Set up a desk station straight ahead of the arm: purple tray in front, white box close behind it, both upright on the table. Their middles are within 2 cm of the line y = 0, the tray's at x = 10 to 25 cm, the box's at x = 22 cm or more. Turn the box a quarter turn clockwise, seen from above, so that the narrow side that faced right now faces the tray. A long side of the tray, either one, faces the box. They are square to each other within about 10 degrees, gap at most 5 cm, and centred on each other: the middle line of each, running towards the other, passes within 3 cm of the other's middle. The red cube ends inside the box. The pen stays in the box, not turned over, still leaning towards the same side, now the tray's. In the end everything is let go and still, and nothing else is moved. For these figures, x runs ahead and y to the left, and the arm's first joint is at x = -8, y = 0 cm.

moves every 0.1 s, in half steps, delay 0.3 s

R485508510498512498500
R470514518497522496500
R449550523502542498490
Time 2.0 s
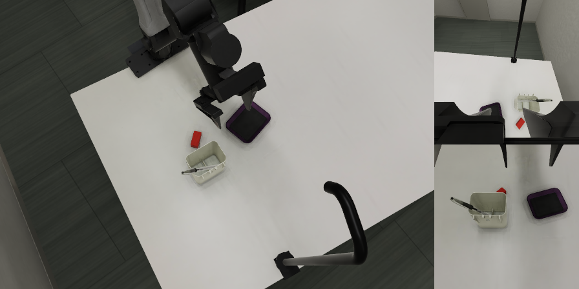C573 R511708327542566438419497442074

R441588524508556503490
R434616521517566506492
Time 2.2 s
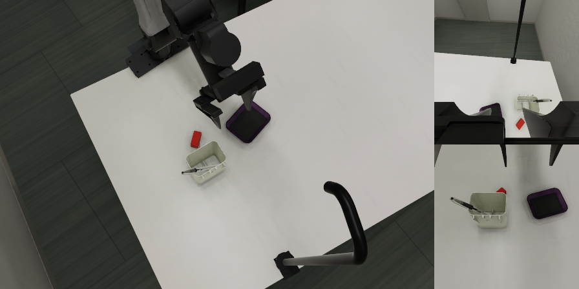C573 R511707327542564436417498444074

R430622517517574506495
R426618518515578504489
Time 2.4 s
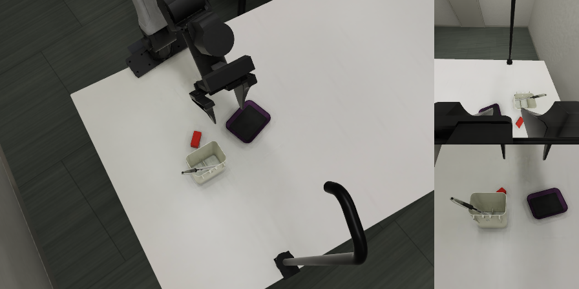C573 R507709329535562430411499455061

R424616520512580502500
R427624516510578503491
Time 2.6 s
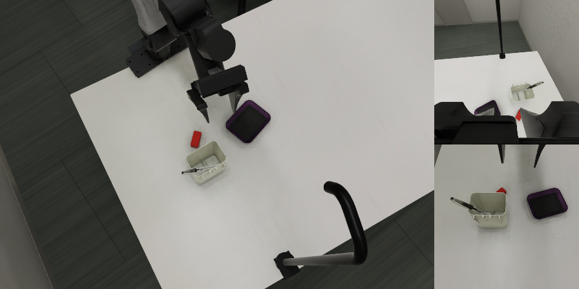C573 R502719331522567429405499470053

R433632513511574505500
R454624506508556503495
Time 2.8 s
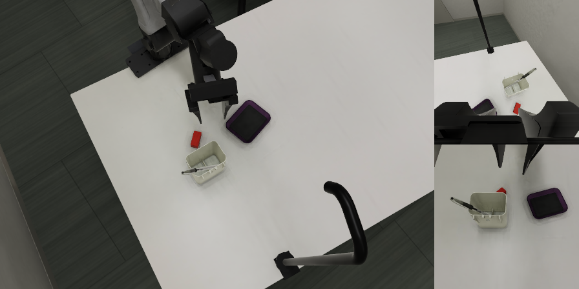C573 R498725332511569428401499483049

R470608500504538503500
R478570503502522502500
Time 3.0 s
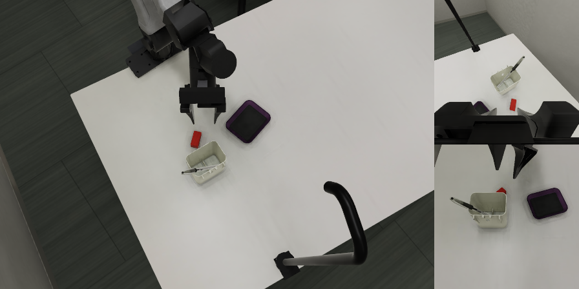C573 R493735333495570429400499506040

R479548511505512505500
R480534515507508507500
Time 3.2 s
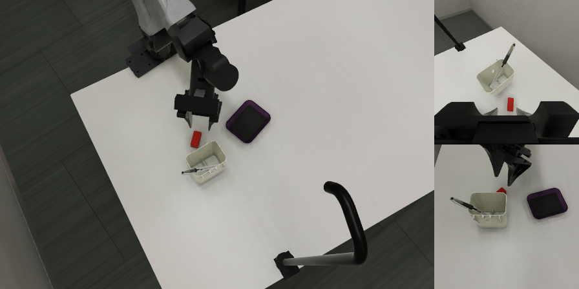C573 R492743332489570430401501517042

R482530515507504507500
R482532515507504507500
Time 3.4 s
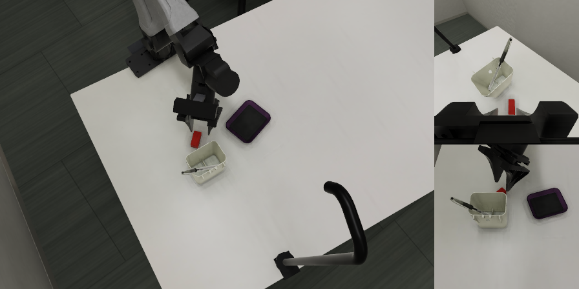C573 R492745332487570430402502520042

R482532515507504509500
R485526512507502507500
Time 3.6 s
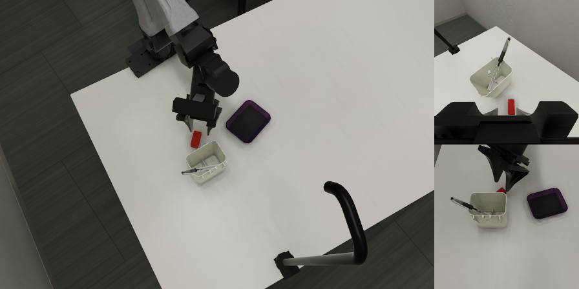C573 R492745332487570430402502520042

R491516507505502505500
R497508504
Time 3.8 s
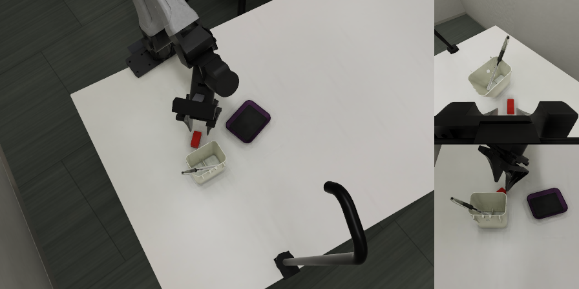C573 R491746333485571431402500521042

R496504503
R498502502
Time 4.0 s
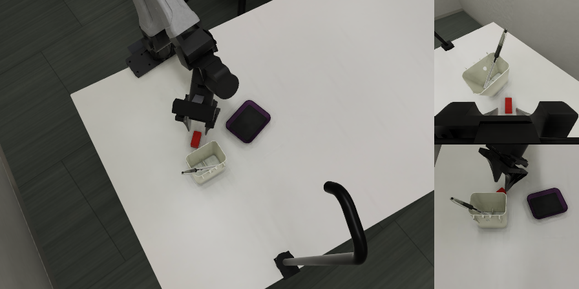C573 R490748333484571432402499521042

hold
hold
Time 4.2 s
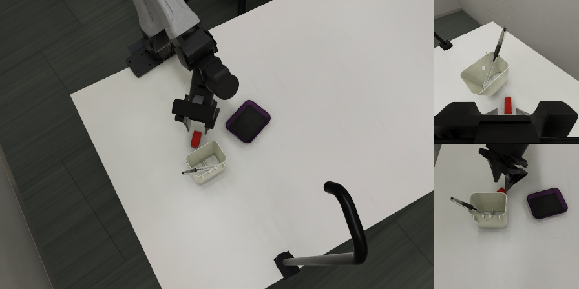C573 R490748333483571432402498522042

R497524496
R495546493
R493550493
R493540495502498502500
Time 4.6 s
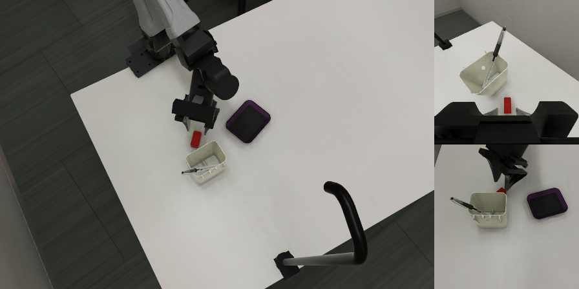C573 R490749333483571432402498522042

R499524494
R501518496
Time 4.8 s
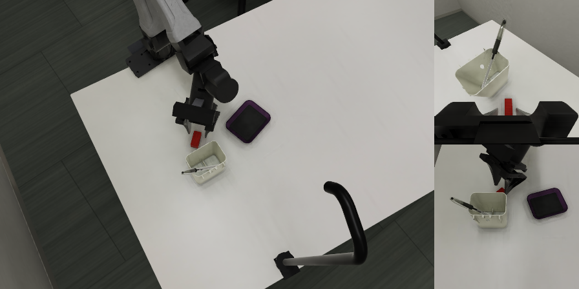C573 R489754333482571432403498523042

R502512498
R502506498
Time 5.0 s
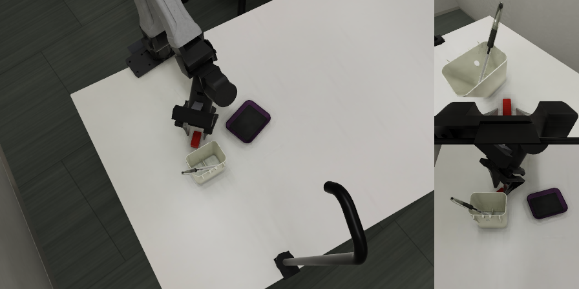C573 R489756332482571432403498523042

R503500496
R503498496
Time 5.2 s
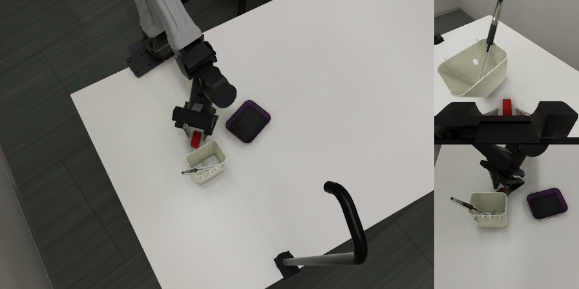C573 R489758332482571432403498523042

R503498496
R503498496
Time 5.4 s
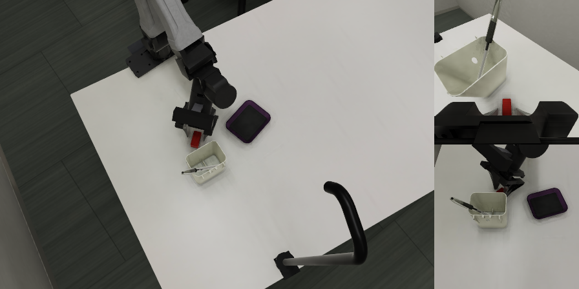C573 R489758332482571432403497523042

R503500496
R502500498
hold
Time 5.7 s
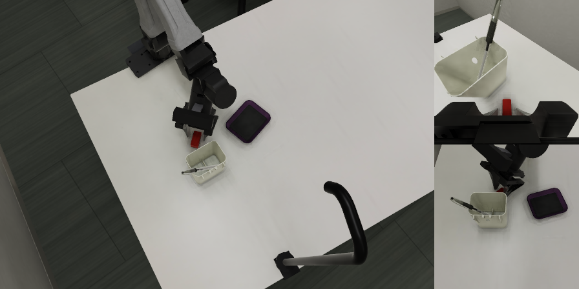C573 R489758332482571432403497523042

hold
hold
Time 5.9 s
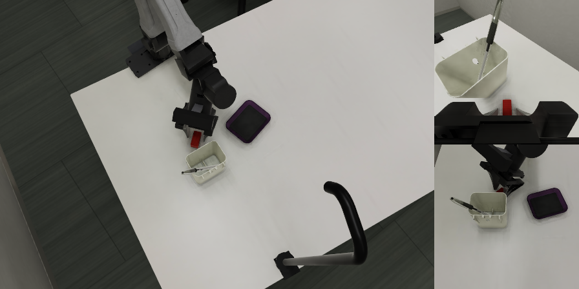C573 R489758332483571432402497522042

hold
R502498500500500498468
